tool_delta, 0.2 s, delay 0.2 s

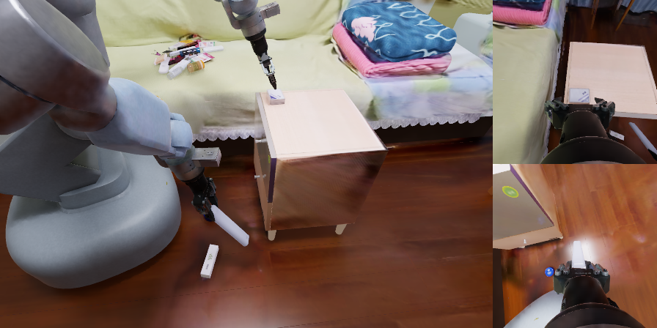R -97 642 474, 24 97 1, -14 5 -99, 40. L 91 439 891, 36 93 5, 14 0 -99, 102. Camera 543, 0 68 73, 100 1 0

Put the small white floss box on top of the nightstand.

R538493468505514495460 L480489478500503501501
